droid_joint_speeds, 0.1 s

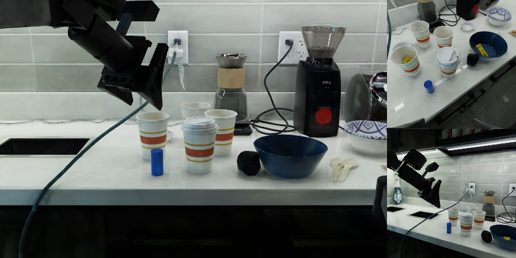R joints 0 85 88 -38 0 0, 414 1 211, 82 1 -58, 1 -100 0, 73. Camera -123 -501 374, 78 56 -28, 58 -81 0

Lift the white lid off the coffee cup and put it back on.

[-0.01, 0.28, -0.08, 0.55, -0.01, 0.01, 0.02]
